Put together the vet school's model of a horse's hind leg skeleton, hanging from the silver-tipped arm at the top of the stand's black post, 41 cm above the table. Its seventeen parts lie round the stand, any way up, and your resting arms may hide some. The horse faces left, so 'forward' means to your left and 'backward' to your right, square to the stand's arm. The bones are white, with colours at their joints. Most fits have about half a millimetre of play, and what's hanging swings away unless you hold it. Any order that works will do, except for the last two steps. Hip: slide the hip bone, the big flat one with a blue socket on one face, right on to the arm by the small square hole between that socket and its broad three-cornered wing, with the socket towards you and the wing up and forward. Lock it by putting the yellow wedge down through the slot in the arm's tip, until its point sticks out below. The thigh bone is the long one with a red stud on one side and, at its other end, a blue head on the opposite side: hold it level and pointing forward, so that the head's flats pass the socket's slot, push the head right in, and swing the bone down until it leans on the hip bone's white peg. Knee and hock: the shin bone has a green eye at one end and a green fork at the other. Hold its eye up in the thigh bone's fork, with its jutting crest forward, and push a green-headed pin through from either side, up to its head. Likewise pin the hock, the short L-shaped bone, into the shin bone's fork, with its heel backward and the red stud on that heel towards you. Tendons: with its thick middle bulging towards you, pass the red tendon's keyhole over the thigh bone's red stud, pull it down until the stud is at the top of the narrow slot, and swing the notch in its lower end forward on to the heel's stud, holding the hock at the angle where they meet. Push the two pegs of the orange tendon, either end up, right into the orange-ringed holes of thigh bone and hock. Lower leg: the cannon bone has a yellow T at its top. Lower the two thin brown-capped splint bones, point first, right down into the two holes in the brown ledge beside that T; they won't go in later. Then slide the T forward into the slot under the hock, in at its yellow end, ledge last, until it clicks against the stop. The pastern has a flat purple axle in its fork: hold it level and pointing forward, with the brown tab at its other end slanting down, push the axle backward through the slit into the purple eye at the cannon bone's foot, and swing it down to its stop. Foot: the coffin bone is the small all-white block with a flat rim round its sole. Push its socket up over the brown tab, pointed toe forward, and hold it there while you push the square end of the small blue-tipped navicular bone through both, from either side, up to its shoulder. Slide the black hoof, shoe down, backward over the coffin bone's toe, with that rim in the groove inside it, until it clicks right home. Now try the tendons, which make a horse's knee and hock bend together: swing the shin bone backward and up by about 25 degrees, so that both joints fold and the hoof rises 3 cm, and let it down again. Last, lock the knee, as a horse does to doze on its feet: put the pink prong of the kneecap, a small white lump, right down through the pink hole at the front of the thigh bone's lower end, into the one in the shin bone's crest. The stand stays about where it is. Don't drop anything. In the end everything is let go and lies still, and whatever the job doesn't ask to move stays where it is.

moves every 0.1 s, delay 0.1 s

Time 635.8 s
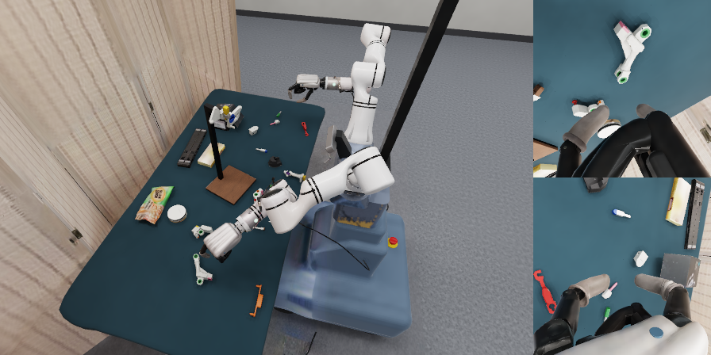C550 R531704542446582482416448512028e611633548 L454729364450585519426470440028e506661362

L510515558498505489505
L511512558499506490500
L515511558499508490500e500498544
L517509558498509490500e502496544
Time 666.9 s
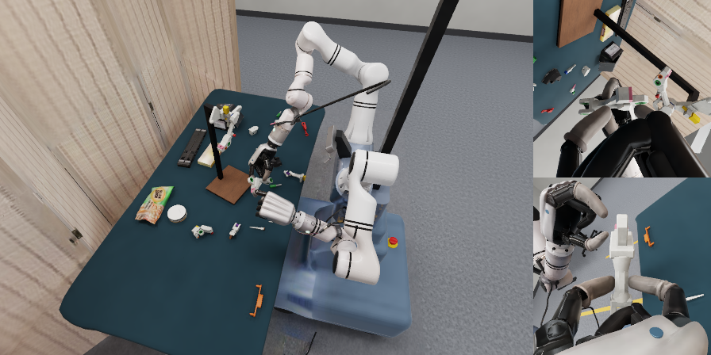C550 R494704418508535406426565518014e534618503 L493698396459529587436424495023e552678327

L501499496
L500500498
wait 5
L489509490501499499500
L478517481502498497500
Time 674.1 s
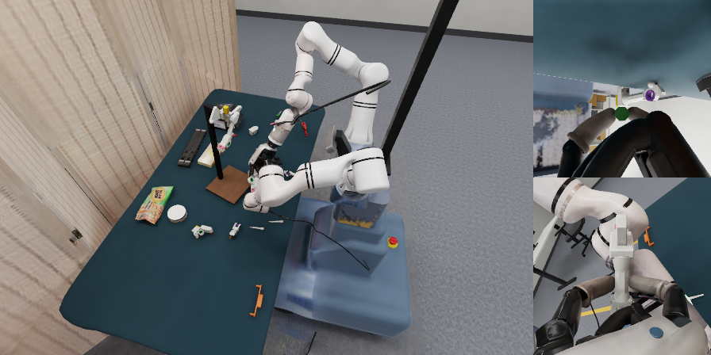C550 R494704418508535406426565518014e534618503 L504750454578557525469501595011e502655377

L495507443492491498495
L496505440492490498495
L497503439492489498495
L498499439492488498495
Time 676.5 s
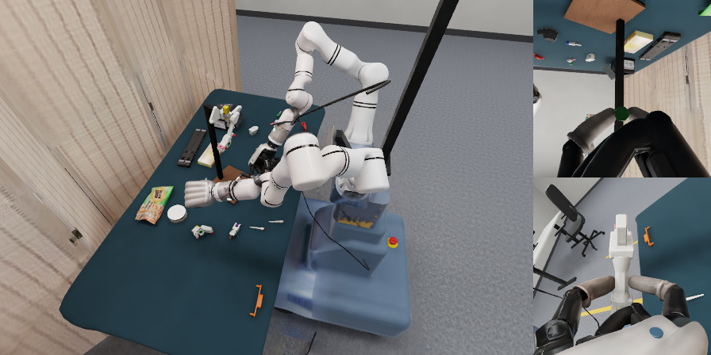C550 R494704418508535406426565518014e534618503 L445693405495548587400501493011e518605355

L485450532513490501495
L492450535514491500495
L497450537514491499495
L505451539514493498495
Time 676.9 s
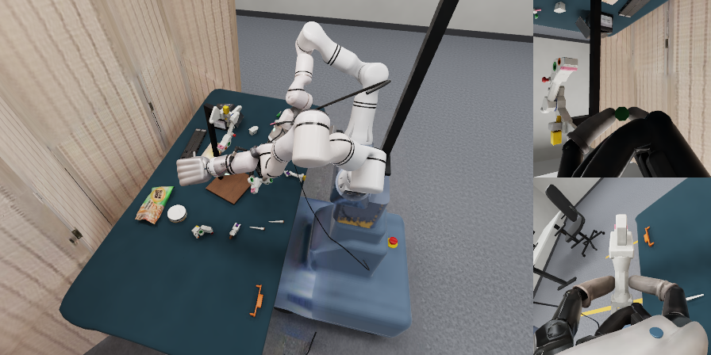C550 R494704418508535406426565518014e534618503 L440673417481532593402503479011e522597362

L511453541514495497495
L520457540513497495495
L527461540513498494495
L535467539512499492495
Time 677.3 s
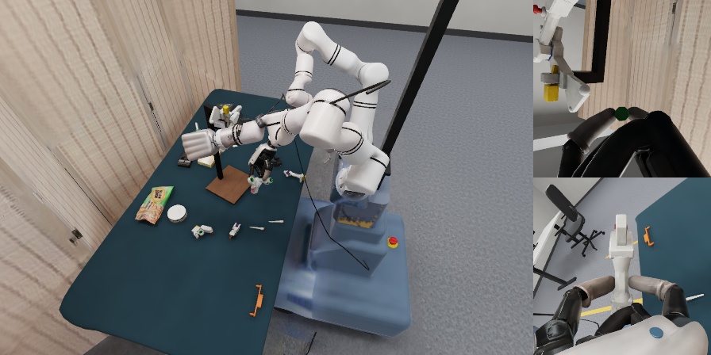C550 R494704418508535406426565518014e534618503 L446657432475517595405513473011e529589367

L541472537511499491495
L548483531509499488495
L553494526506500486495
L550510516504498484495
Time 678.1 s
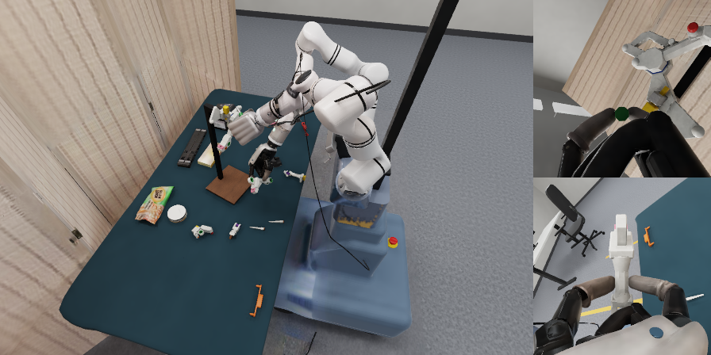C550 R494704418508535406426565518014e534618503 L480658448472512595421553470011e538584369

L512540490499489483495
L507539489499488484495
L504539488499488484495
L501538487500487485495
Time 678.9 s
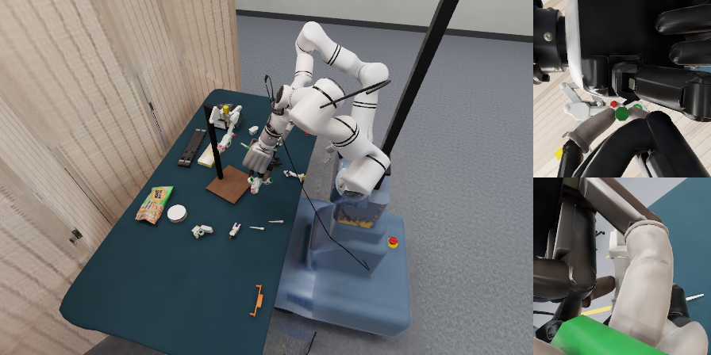C550 R494704418508535406426565518014e534618503 L484685440453528584460578452011e526590377

L500511496501496496495
R499497497 L501508496
R499496497 L502506497
R498498499 L503503499
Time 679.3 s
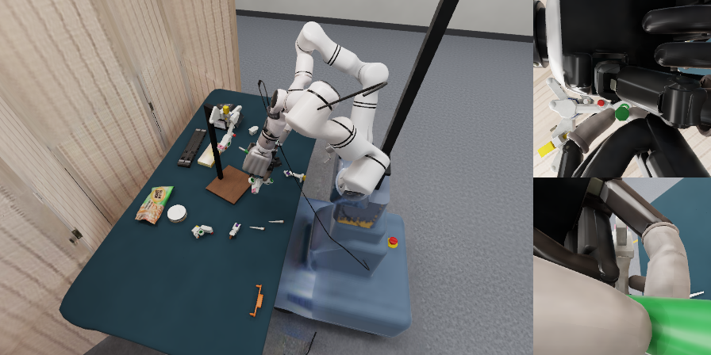C550 R494705418508535407426565518014e534618503 L483688439449528581467580451011e524592377

R498498499 L504503500
R498498499 L504503500
R499498499 L504503500
R499498499 L504503500
L504503500
L504503500
L504503500
L504503500
L505504500
L505504500
L505504500
L507505500499501498495
L509507500499501497495
L509507500
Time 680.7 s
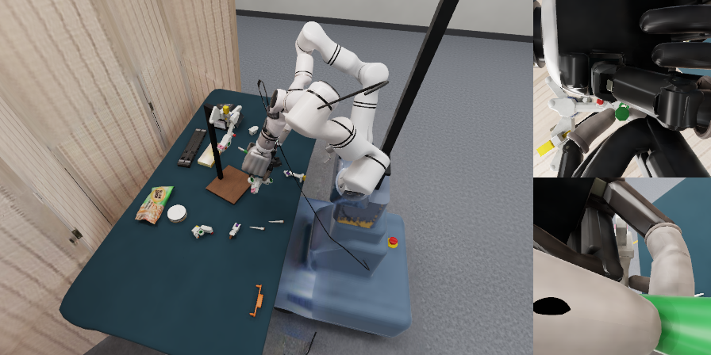C550 R494705418507535407426565518014e534618503 L482688438449529581466580450011e524592376

L509506500
L508506500
L508506500
L508506500
L508506500
L508506500
L508506500
L508506500
L508506500
L508506500
L508506500
L508506500
R497514510504497504492 L508506500
R495527520507495507492 L508506500
R490539534510496511492 L509505501
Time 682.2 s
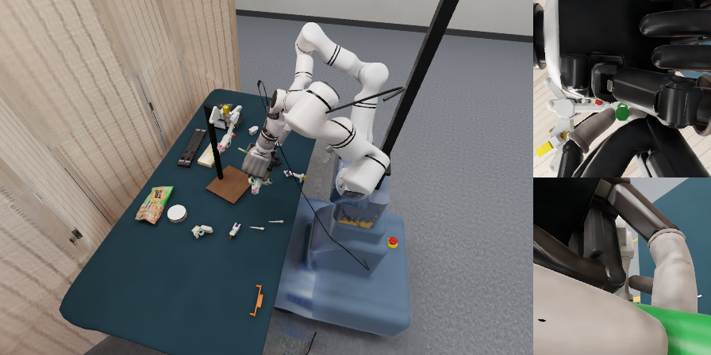C550 R493706419510537407422561516014e533620504 L483689438449530581467580450011e524592377

R488545541511496514492 L505503501
R489537537509498515492
R486526535507502516492
R484514536505506515492
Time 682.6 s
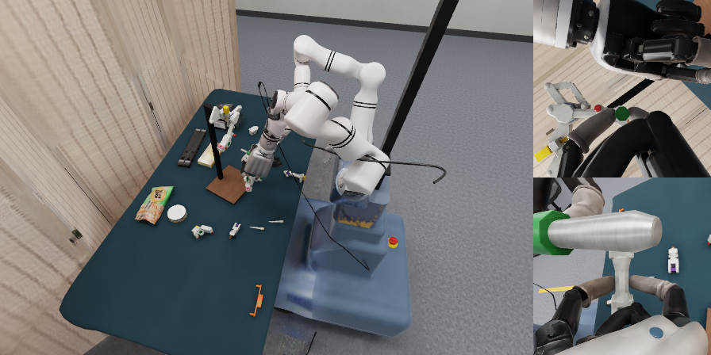C550 R485717432502548412410539519014e532633510 L485690438450531581468581450011e524592377

R483508538504509514492
R484502541504512514492
R486499542504513512492
R489497546504515510492
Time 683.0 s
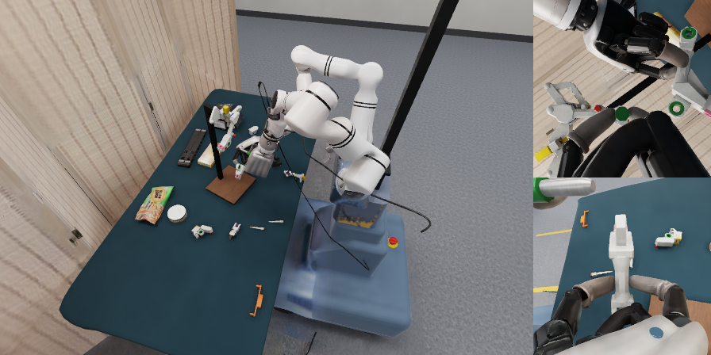C550 R475715446479549416407516533014e533643515 L484690438450531581468581450011e524592377

R490495549504516510492
R495498545504515507492
R499499540504513505492
R502500520502507501492
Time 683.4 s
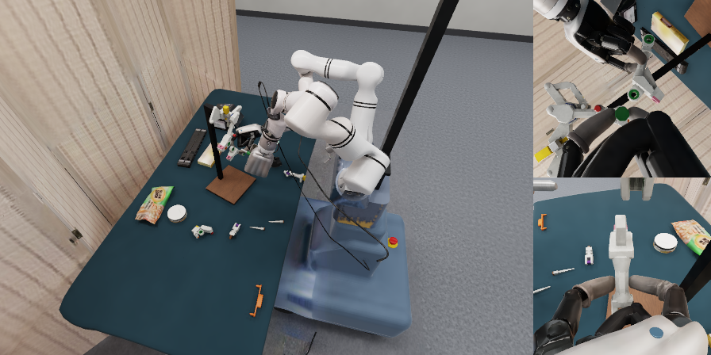C550 R469710463454547425414500552014e535648518 L484690438450531581468581450011e524592377

R503500504501503498492
R503500496
R502501497
R503504500
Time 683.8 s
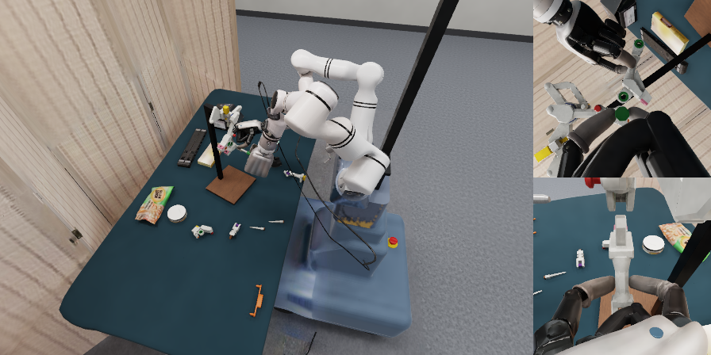C550 R468706464451546427417499555014e535647517 L484690438450531581468581450011e524592377

R504505501
R505507502
R506508502
R506509502
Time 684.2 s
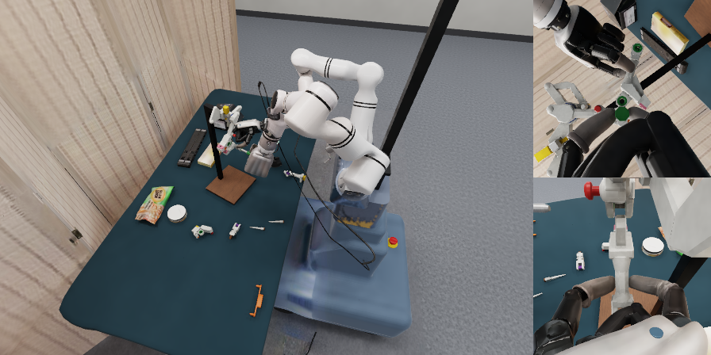C550 R467705464450547427417499555014e534646517 L484690438450531581468581450011e524592377

R506509502
R506509503
R506509503
R505507502
R503505501
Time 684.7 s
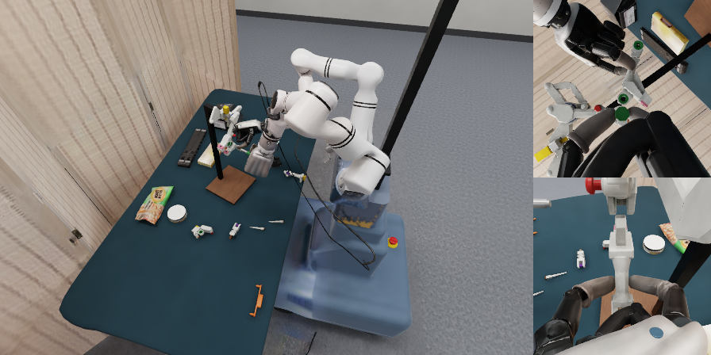C550 R468706464451547427417499555014e534646517 L484690438450531581468581450011e524592377

R502503501
R501502501
hold
hold
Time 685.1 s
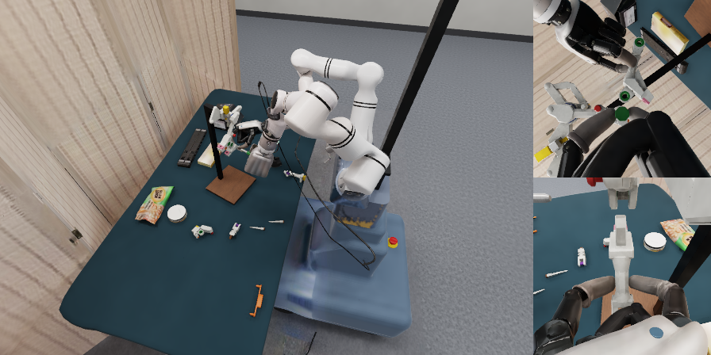C550 R468707464451548427417500556014e534647516 L484690438450531581468581450011e524592377

hold
R498499499500501501492
R496497498499502501492
R496495496
R497494495
R497494496
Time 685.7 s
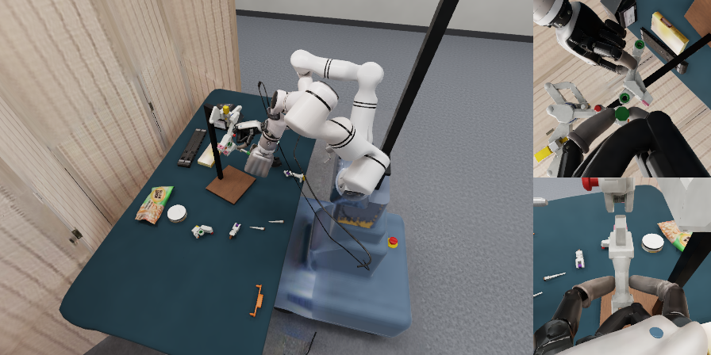C550 R468707464450548428418500557014e534647515 L484690438450531581468581450011e524592377

R497493496
R496492496
R497493496
R497493496
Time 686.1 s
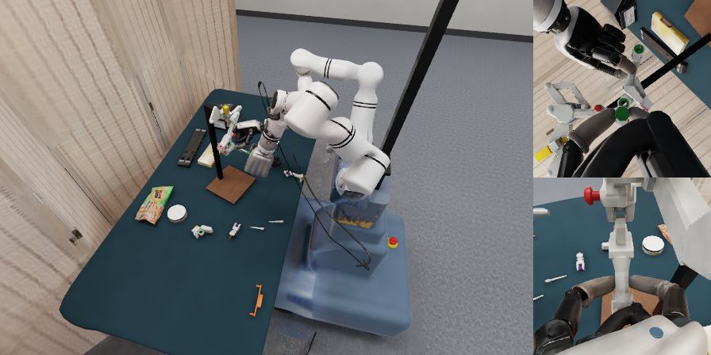C550 R467705463450548428418500557014e533646515 L484690438450531581468581450011e524592377

R497493496
R496492496
R496492496
R497494497
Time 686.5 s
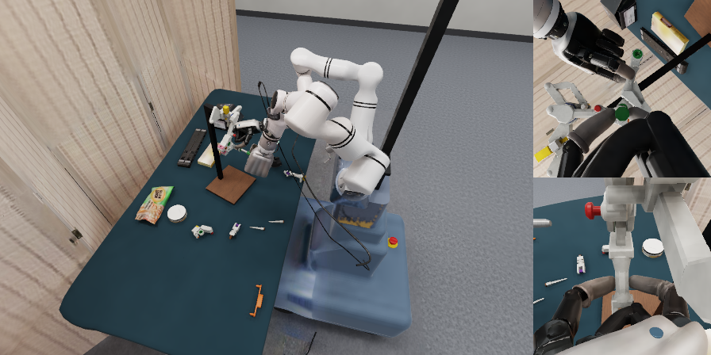C550 R466703461450548428418500557014e533645514 L484690438450531581468581450011e524592377

R498497499
R499498500
R499498500
R499498500
R499498500
R499498499
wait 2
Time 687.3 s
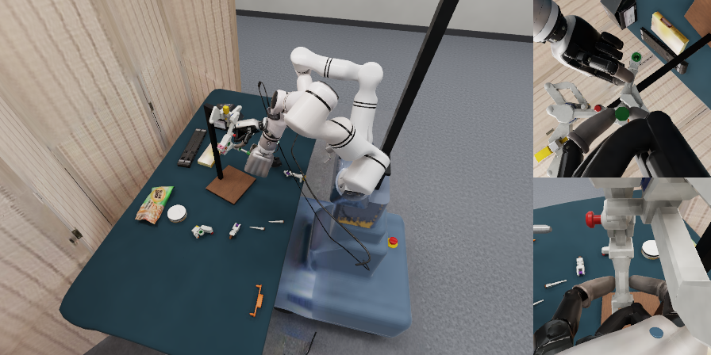C550 R466702461450548428418500557014e532644513 L484690438450531581468581450011e523592377

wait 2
L493502505500501501495
L486504509
L485503510
L487501508
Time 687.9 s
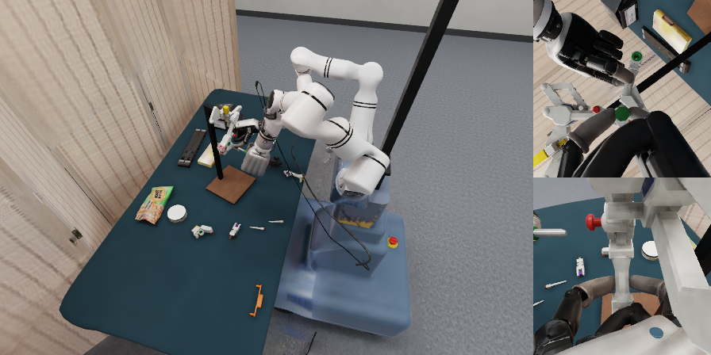C550 R465702461450547428418500557014e532644513 L481691441451530582467580451011e522594379

L489501507
L491501506
L495501504
L496501502
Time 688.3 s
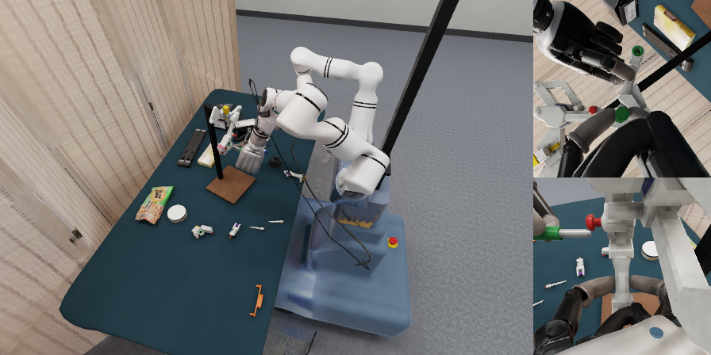C550 R465702461450547428418500557014e532644513 L477691444451530582467580451011e519596381

hold
hold
hold
hold
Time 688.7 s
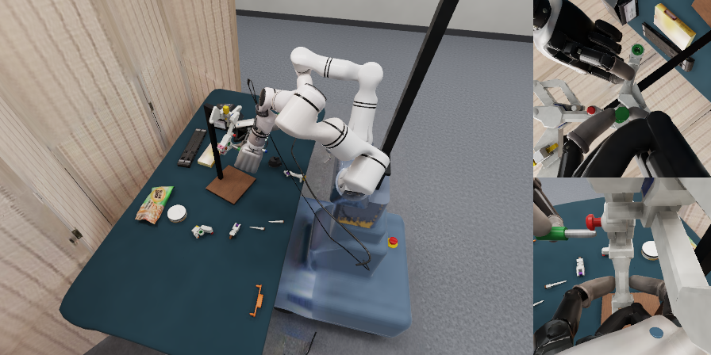C550 R465702461450547428418500557014e532644513 L476691444451530582467580451011e519597381

L498497500
L496495500500500501495
L496496500
L498498499
hold
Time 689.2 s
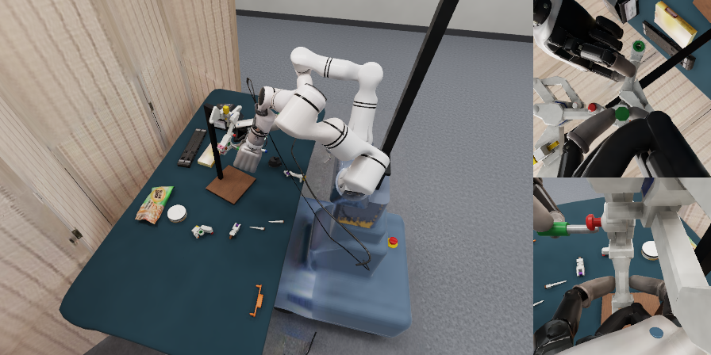C550 R465702461450547428418500557014e532644513 L475690444450530582467580450011e519597381

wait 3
R500500500500500500507
R501501500
hold
hold
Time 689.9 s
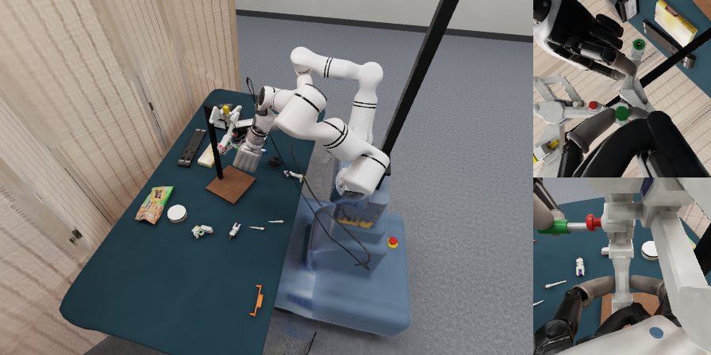C550 R465702461449547428418499557014e532644513 L475690444450529582466580451011e519596381

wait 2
L498499502500501500507
L495499503499502500500
L494499503
L496500503
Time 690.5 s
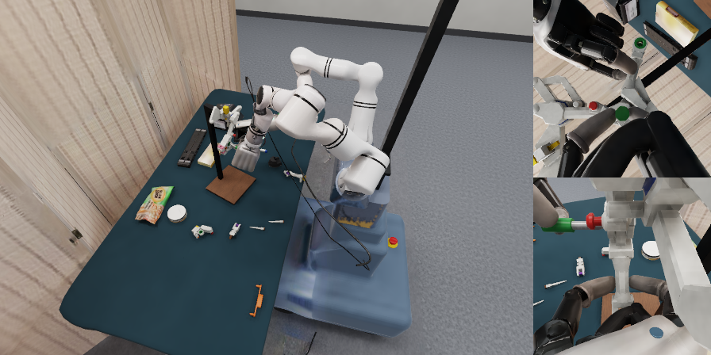C550 R466702461450547428418499557014e532644513 L473689445452530582465580451011e519597381

L497500503
L497500503
L497500503
L497500503
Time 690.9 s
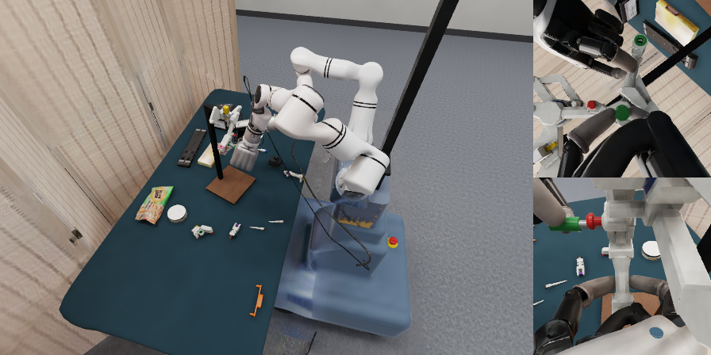C550 R466702461450547428418500557014e532644513 L472689445452530582465579450011e518598382

L496500503
L496500503
L496500503
L496500504
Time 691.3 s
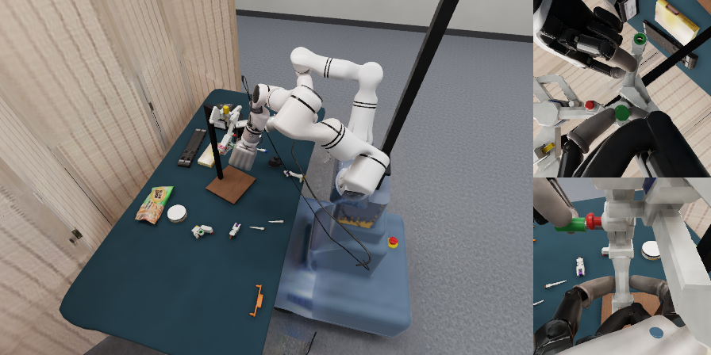C550 R466702461449547428418499557014e532644513 L471690446452531582465579450011e517599383

L497499503
L498499502
hold
hold
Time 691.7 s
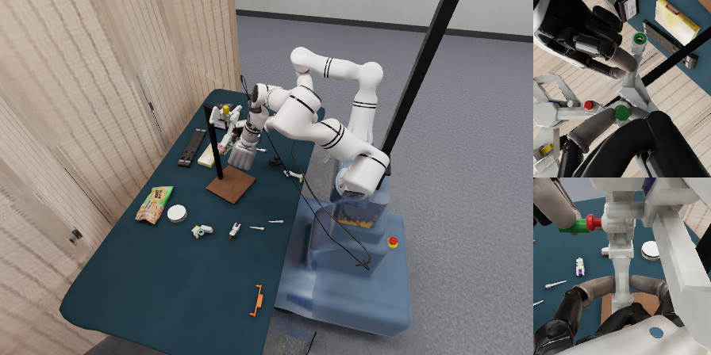C550 R465702461449547428418499557014e532644513 L470690447452531582466580450011e517599383

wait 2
L497499502
L494499504
L495499503
L496499503
L495499504500500499500
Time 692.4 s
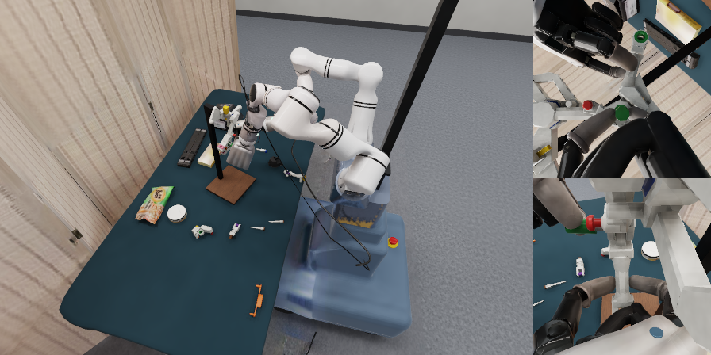C550 R465702461449547428418499557014e532644513 L469690448452531582466580450011e516600384

L495499503
L495499504
L494499504
L494499504
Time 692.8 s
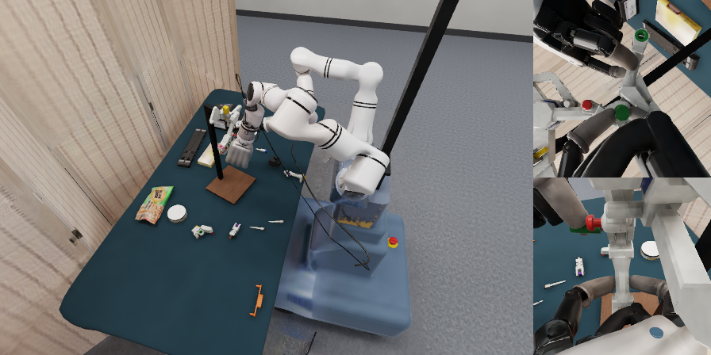C550 R465702461449547428418499558014e532644513 L468690449453532582467580450011e515601385

L494499503
R500500498 L495499502
R501500498 L496499501
R501500497 L496499501
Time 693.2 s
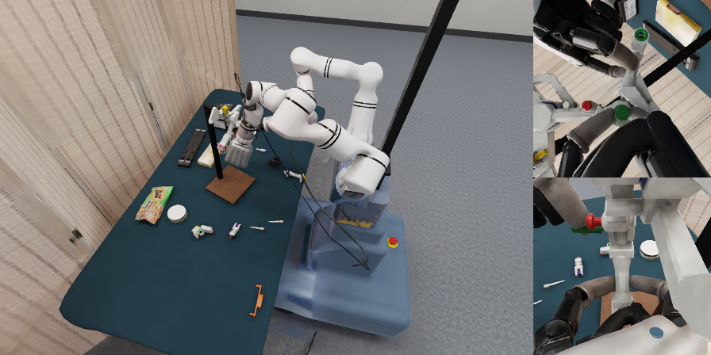C550 R465702462449547428418499558014e532644513 L468690449453532582467580450011e515602386

R501500497 L496499501
R501500498 L496499501
R501500498 L496499501
R501500498 L496499501
R501500498 L496499501
R500500498 L496499501
R500500498 L496499501
R501500498 L496499501
R501500498 L496499501
R500500498 L495500504502499502500
L494501506504498502500
L497499504501499498500
L498498503497500495500
L497498501499504497500
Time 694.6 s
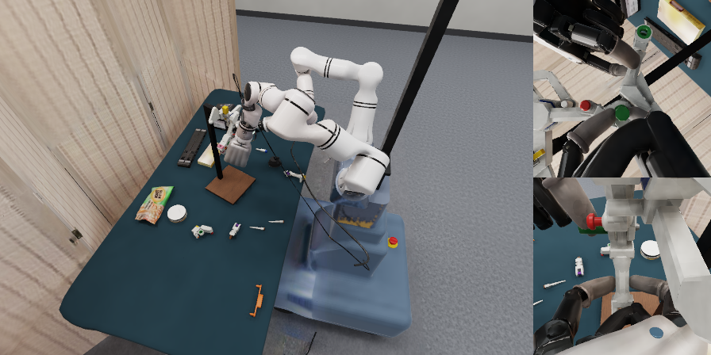C550 R465702461449547428418499558014e532644513 L466690450452532582469581450011e514602386

L496499501504508501500
L496500502505503506500
L497501503503496510500
L498499503501495504500
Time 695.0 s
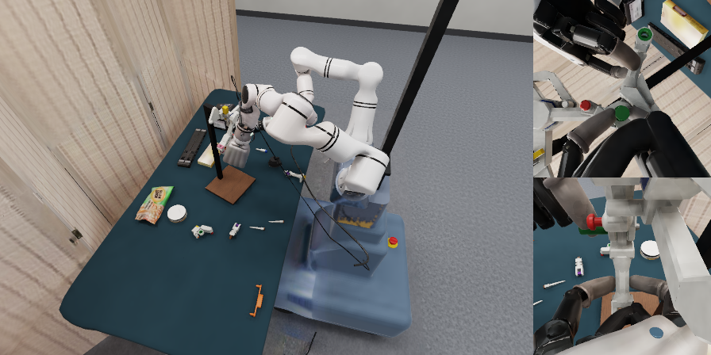C550 R465702461449547428418499558014e532644513 L466690450454529584466581453011e513603384

L498497503502495495500
L497497502498499495500
L496497501492504499500
L496498501499505502500
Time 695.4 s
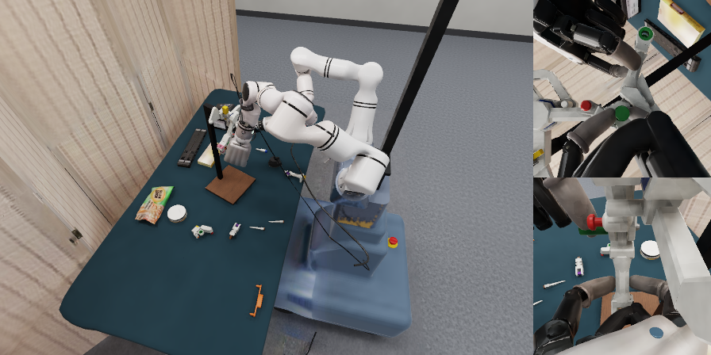C550 R465702461449547428418499557014e532644513 L466690450453533582469581450011e513603385

L496500501509503503500
L497499502507500502500
L497498502500497502500
L498498502498498501500
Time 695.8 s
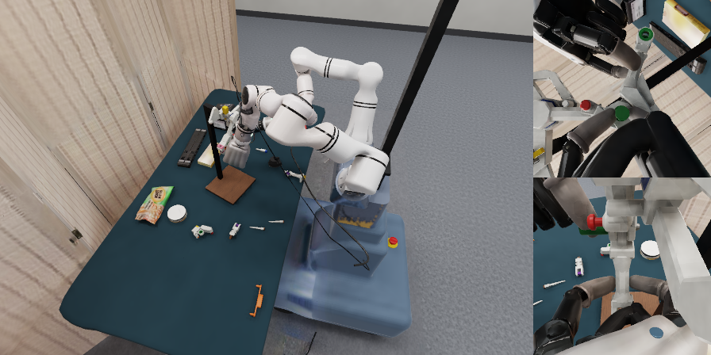C550 R465702461449547428418499558014e532644513 L466690450454529584467582454011e513604383

L498499501
L498499501
L498499501
L498499501
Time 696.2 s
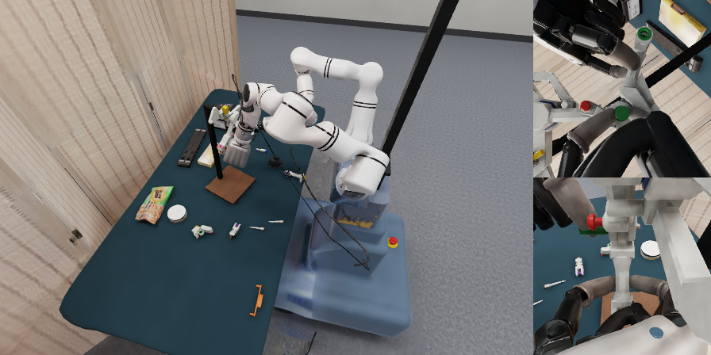C550 R465702461449547428418499557014e532644513 L466690450454531583467581452011e513603385

L498499501
L498499501
L498499501
L498499501
L498499501
L498499501
L498499501
L498499501
L498499501
L498499501
L500500501
L501500500500500500500
L501500500500501500514
L501500500500501500511
hold
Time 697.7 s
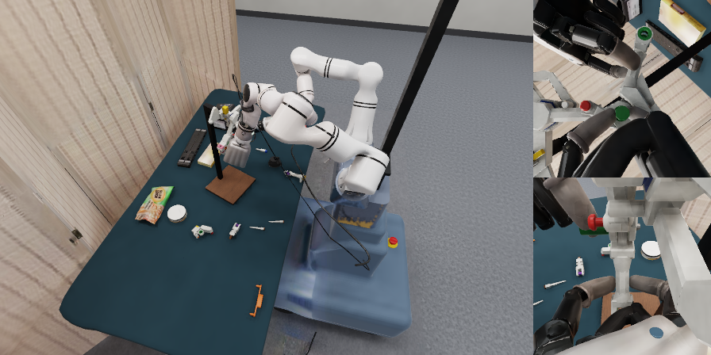C550 R465702461449547428418499557014e532644513 L466690450454531583467581452012e513603384

hold
hold
L501501501500500500495
L501501501500500500495
L501500500500500500495
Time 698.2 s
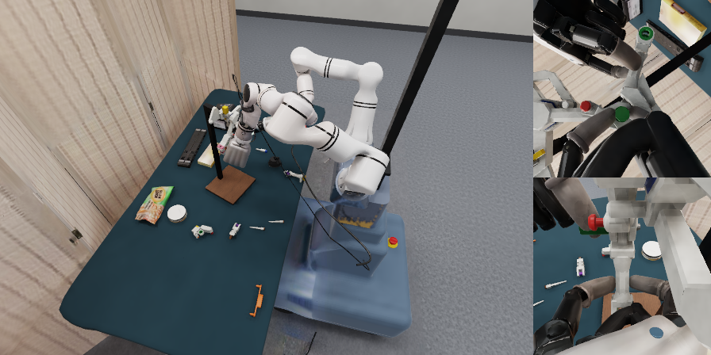C550 R465702461450547428418500557014e532644513 L466690450454530583467581452012e513603384

L501500500500500500495
L501500500500500499495
L500500500500500499495
L500500500500500500495
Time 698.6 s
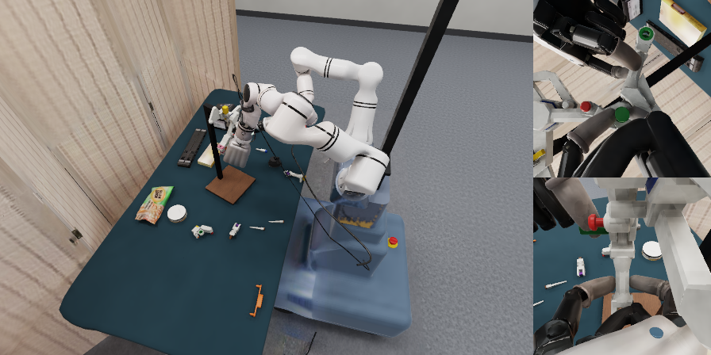C550 R465702460450547428418500557014e532644513 L466690450454530583467581452011e513603384

L500500500500500500507
L500500500
hold
hold
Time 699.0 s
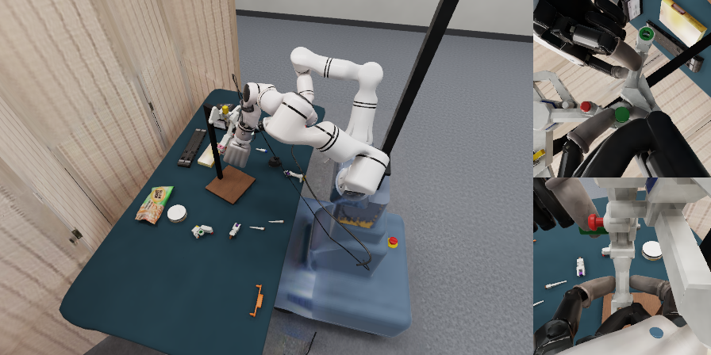C550 R465702461450547428418500557014e532644513 L466690450454530583467581452011e513604384

L498500502500500501500
L496500503
L497498502497500498500
L497497501494500495500
L496498500498504497500
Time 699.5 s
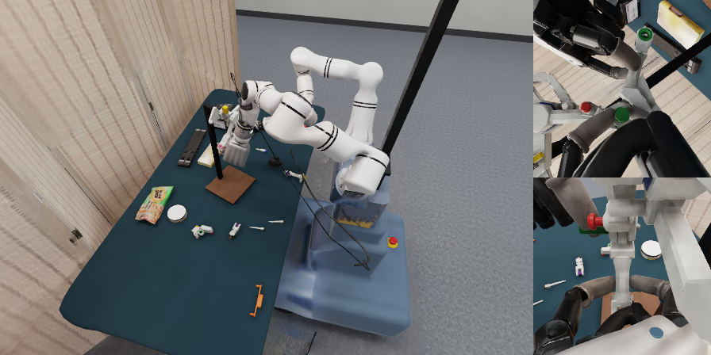C550 R465702461449547428418499557014e532644513 L466690451455534583469581450011e513604386

L495499499504509501500
L496500500505503507500
L496500502503495512500
L497498502501494504500
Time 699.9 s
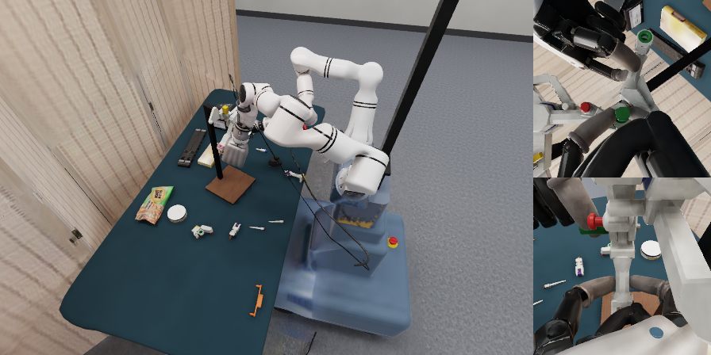C550 R465702461449547428418499557014e532644513 L466690451459532586466582453011e512605384

L498496502502494494500
L497496501497498494500
L495496500490506499500
L495498500499506502500
